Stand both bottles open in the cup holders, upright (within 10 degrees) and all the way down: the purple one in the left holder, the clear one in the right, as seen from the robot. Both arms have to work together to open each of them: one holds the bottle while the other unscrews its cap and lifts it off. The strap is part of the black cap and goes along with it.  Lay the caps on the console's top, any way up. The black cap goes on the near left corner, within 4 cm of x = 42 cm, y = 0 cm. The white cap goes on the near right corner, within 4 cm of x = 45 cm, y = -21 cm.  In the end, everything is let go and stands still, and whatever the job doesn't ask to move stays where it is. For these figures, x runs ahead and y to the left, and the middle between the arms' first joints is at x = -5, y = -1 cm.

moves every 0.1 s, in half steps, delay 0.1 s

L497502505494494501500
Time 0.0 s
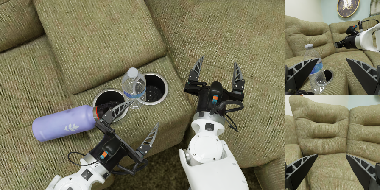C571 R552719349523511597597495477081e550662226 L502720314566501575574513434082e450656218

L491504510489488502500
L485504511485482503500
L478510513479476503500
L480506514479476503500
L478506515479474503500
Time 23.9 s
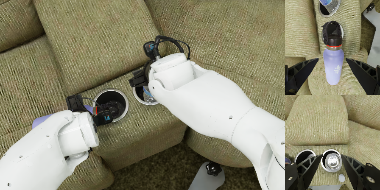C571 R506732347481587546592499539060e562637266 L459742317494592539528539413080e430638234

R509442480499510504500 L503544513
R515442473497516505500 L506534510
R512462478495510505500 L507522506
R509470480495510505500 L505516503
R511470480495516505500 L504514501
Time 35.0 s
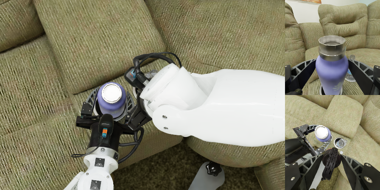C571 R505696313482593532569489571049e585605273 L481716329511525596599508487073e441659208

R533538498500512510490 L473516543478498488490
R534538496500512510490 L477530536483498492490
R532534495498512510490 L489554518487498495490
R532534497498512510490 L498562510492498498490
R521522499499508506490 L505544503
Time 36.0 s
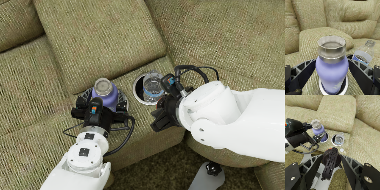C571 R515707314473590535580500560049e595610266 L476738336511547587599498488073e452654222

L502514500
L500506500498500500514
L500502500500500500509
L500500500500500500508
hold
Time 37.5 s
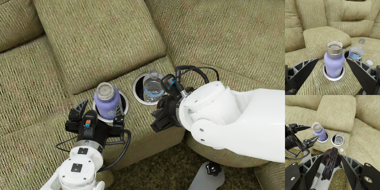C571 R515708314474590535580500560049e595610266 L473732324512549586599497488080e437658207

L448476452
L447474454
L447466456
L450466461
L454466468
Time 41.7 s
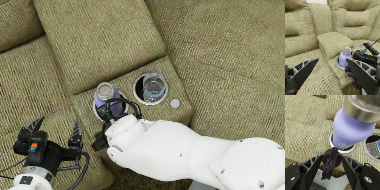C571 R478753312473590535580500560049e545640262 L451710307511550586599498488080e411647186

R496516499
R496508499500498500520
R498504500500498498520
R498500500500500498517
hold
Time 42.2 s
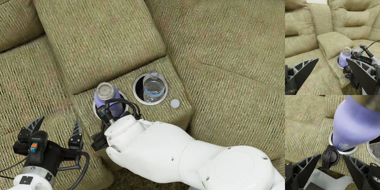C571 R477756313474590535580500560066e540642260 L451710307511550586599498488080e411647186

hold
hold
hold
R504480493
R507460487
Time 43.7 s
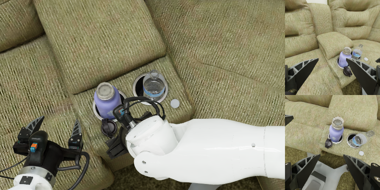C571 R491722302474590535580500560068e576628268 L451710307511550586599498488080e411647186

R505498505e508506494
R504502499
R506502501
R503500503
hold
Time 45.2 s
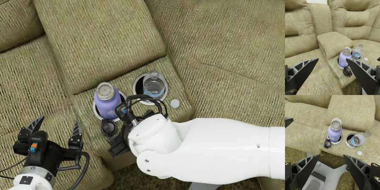C571 R492721303474590535580500560068e578629267 L451710307511550586599498488080e411647186

hold
hold
hold
hold
hold
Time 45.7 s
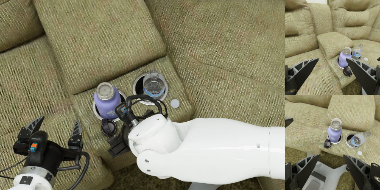C571 R492721303474590535580500560068e578629267 L451710307511550586599498488080e411647186

done
